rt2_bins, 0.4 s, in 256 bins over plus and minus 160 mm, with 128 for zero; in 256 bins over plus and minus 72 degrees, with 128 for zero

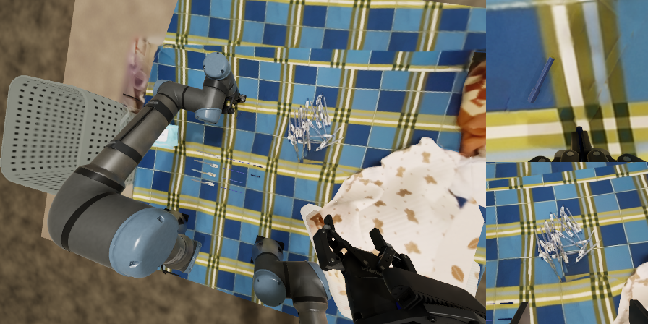R 370 -318 438, 51 -2 -86, -3 -100 0, 88. L 677 77 14, 0 0 -100, 0 100 0, 5. Camera 465 -113 781, -7 11 -99, 23 -97 -12

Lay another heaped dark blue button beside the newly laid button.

0 128 128 128 128 128 128 0 128 128 151 128 128 128 255
